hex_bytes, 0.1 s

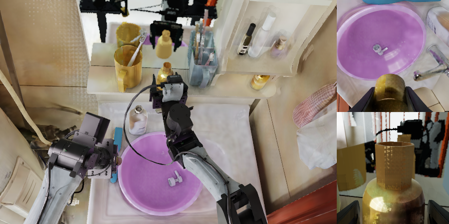R 53 740 556, -17 -9 98, 99 -2 17, 68. L -86 813 306, 32 90 29, -1 -30 95, 29. Camera 1058, 7 86 50, 100 -9 0

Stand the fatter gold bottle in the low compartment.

8008008008008008004F8800800800800800800D27
